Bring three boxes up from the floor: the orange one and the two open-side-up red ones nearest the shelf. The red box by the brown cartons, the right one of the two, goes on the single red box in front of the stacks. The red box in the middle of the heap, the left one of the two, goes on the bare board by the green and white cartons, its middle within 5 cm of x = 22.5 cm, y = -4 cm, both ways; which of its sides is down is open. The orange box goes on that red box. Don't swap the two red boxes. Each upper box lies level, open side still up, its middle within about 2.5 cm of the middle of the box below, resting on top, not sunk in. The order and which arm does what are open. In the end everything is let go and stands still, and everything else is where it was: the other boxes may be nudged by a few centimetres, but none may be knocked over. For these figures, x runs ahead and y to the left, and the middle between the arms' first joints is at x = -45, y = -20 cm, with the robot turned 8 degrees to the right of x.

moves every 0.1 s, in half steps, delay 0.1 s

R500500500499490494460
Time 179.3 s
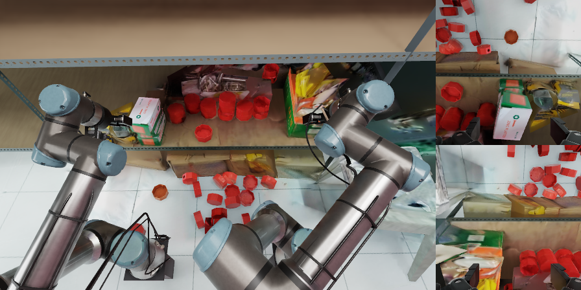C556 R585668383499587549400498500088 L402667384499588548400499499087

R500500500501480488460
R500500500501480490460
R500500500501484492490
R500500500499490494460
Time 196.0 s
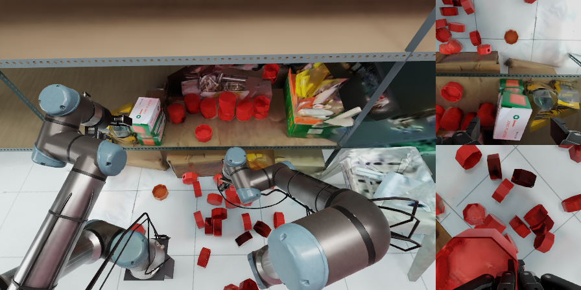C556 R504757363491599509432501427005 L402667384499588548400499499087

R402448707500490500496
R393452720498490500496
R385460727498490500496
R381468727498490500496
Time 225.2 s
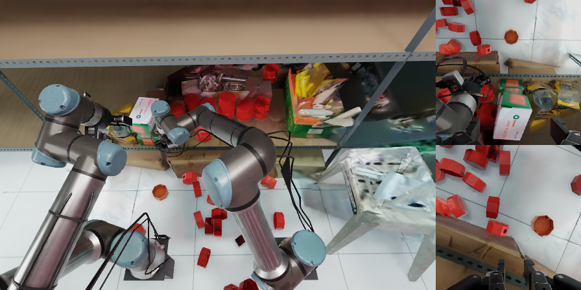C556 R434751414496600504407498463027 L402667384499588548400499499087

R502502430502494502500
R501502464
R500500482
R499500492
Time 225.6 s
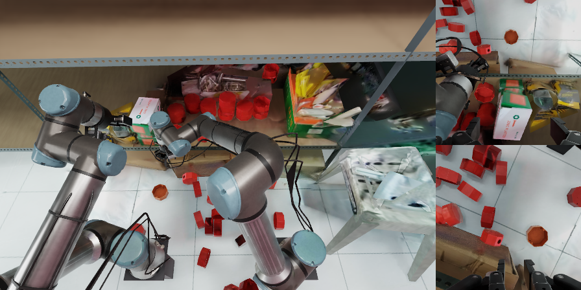C556 R434752400495600505409497459027 L402667384499588548400499499087

hold
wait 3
R492512505
R471548517502498502500
R443602533506498501500
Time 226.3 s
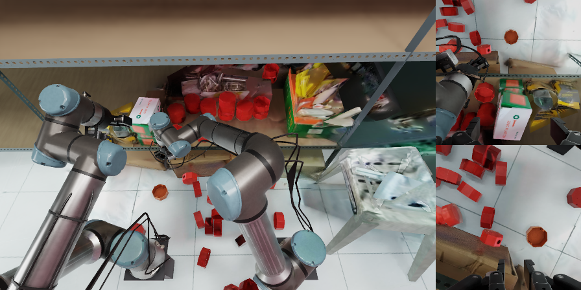C556 R434752399494600506409497459027 L402667384499588548400499499087

R412668548508496501500
R386734554512494503500
R405702542510496501500
R399744535510494503500
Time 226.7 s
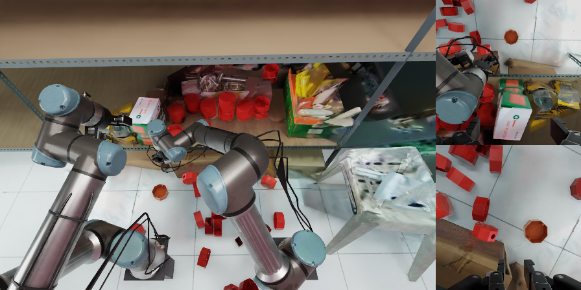C556 R426765403494599508409498458027 L402667384499588548400499499087

R400780523512494503500
R423730513510496503500
R426764500510496503500
R449696494508496501500
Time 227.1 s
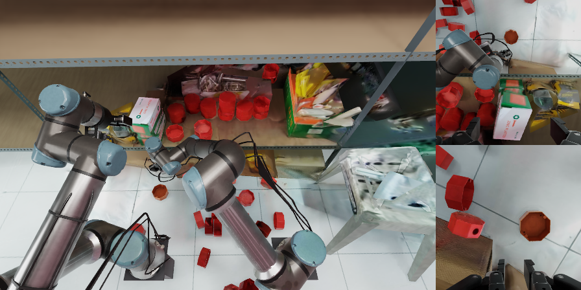C556 R414794408492599513410499455027 L402667384499588548400499499087

R452724484508496503500
R460734473508496503500
R467732467508496503500
R477696468508496501500
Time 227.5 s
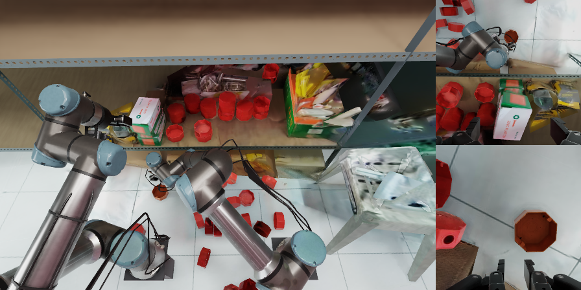C556 R407820407491598517411499454027 L402667384499588548400499499087

R488638475
R495584484
R497546490
R500524496
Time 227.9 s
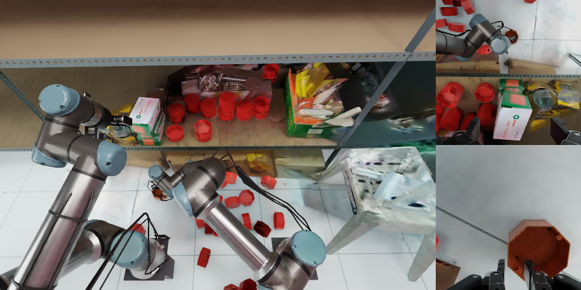C556 R404842403490597520412500453027 L402667384499588548400499499087

R500514498
R502510498
R502508498
R502506498
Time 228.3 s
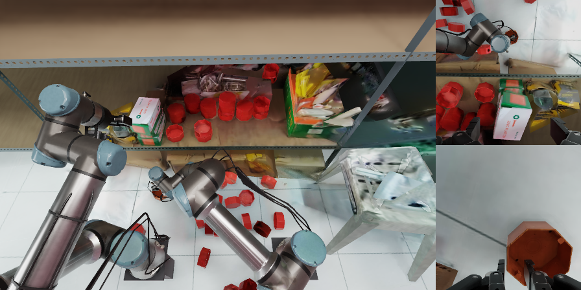C556 R404844403490597520412501452027 L402667384499588548400499499087

R502506498
R502506498
R502506498
R502504500
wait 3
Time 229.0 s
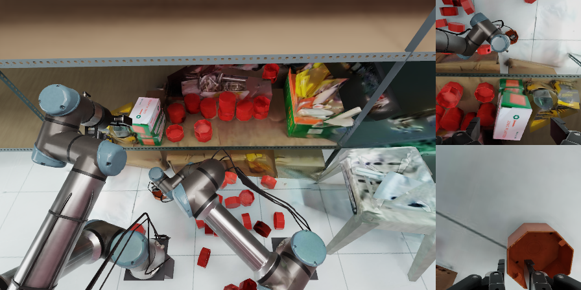C556 R404845403490597520412501452027 L402667384499588548400499499087

hold
R501508506
R503514510
R503520512
R503524514
R503520510
R503520508
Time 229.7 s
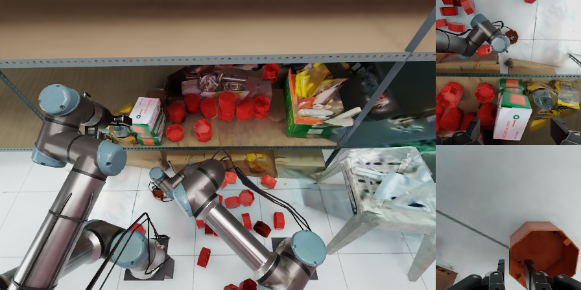C556 R405847404490597520412501452027 L402667384499588548400499499087

R500520504
R500520502
R500520500
R500518500
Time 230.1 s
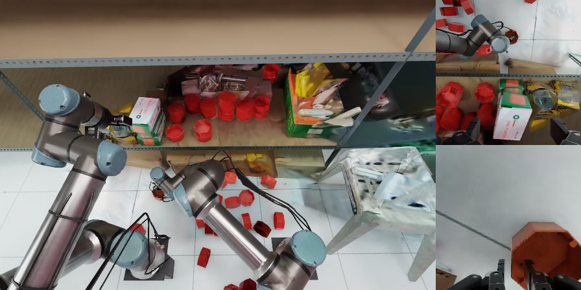C556 R405849405490597520412501452027 L402667384499588548400499499087

R500518500
R500516500
R498514500
R498512500
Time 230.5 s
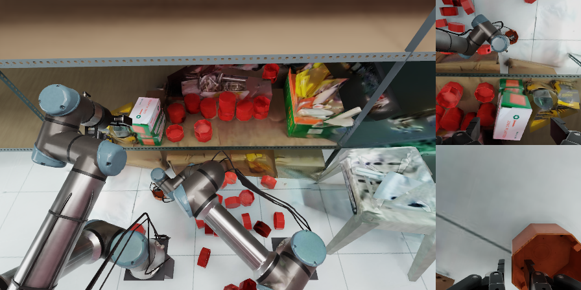C556 R405851405490597520412501452027 L402667384499588548400499499087

R498510500
R500510500
R500510500
R500510500
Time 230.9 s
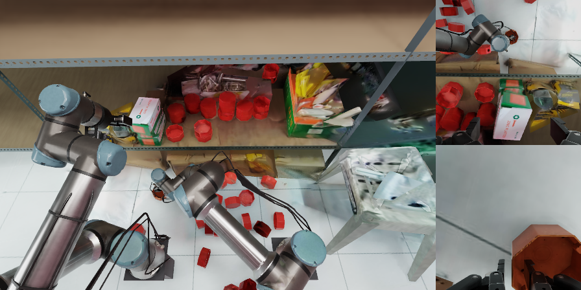C556 R405853405490597520412501452027 L402667384499588548400499499087

R500508500
R498508500
R498508500
R498508500
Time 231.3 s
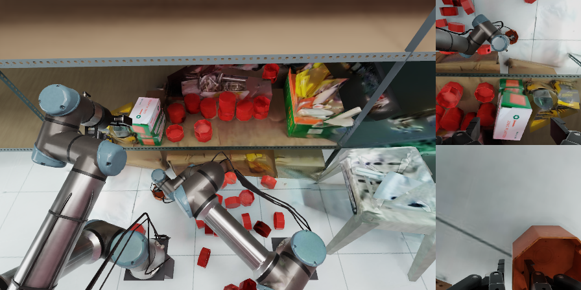C556 R405854405490597520412501452027 L402667384499588548400499499087

R500508498
R500508498
R500508498
R498506500
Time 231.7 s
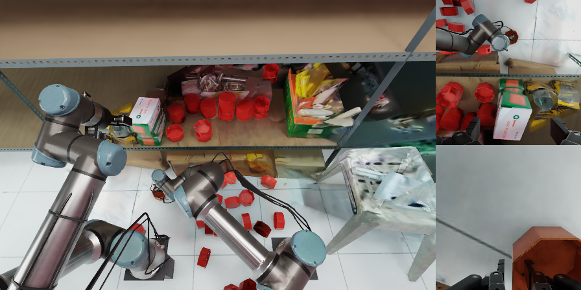C556 R405855405490597520412501452027 L402667384499588548400499499087

R498504500
hold
hold
hold
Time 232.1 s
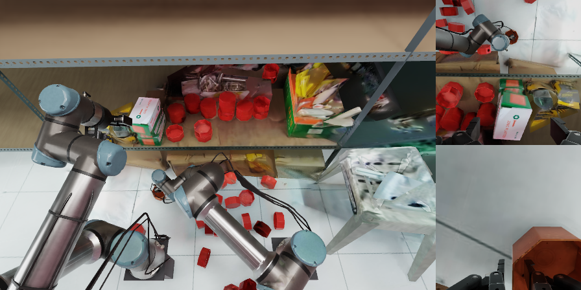C556 R405855405490597520412501452027 L402667384499588548400499499087

hold
R500500498500500502473
R500500498500500502473
R500500498500500500473
hold
